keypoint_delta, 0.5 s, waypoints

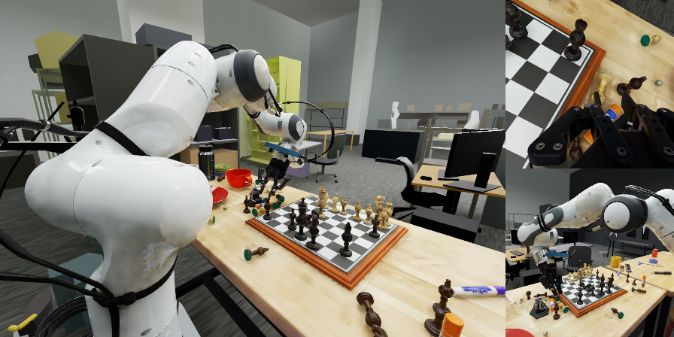R 49 295 759, -44 75 -50, -87 -23 43, 34. Camera 370, 0 25 97, 100 0 0

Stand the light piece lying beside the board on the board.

R486553487513497488502499489
